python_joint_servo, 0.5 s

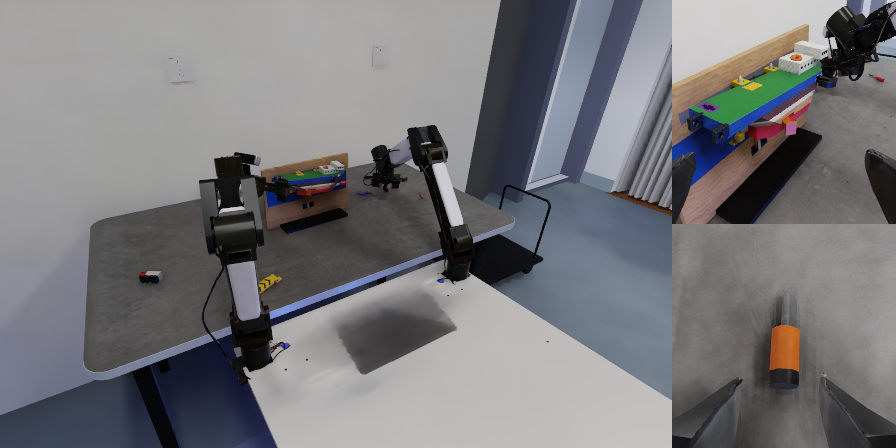R joints -9 130 96 -14 20 25, 559 -461 32, 52 -46 -72, -66 -75 0, 38. L joints -15 70 47 8 39 12, 342 102 252, 56 -80 -23, -82 -57 0, 88. Camera -577 430 666, 75 -43 -49, -50 -87 0
right.servo_j([-0.160, 2.268, 1.681, -0.248, 0.345, 0.429])
right.gripper.move(0.038)
left.servo_j([-0.258, 1.224, 0.823, 0.144, 0.687, 0.203])
left.gripper.move(0.088)

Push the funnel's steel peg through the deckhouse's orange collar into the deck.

right.servo_j([-0.176, 2.331, 1.740, -0.229, 0.350, 0.420])
right.gripper.move(0.039)
